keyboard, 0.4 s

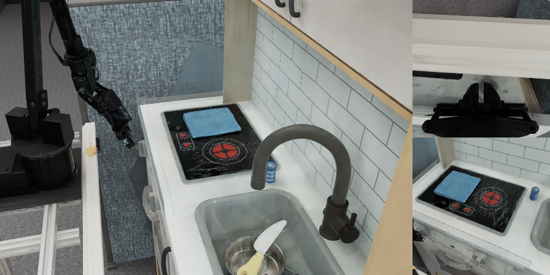R -171 517 780, 43 90 7, -27 6 96, 7. Camera 553, 0 54 84, 100 0 0

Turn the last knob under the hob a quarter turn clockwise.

> a3 f11 w26 e1 x1
